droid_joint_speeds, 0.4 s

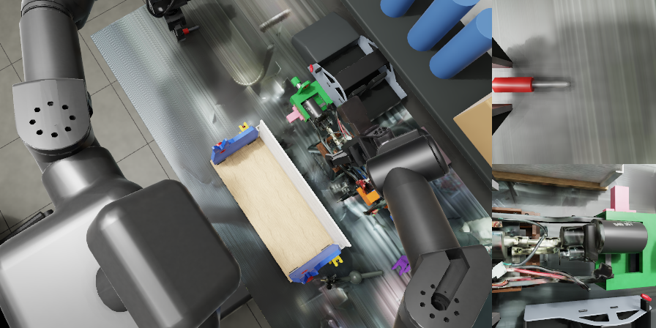R joints -98 -14 121 -78 -66 33 31, 492 14 140, 0 34 -94, 100 2 1, 106. L joints -75 72 -112 -63 75 48 -22, 314 609 23, -2 0 -100, -12 -99 0, 38. Camera 157 -29 1026, 10 16 -98, 84 -55 0

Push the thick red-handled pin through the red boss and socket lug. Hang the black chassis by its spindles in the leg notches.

[0.06, -0.01, -0.09, 0.01, 0.08, 0.07, 0.04, 0.65, 0.00, -0.02, 0.00, 0.03, 0.00, 0.00, -0.02, 1.00]
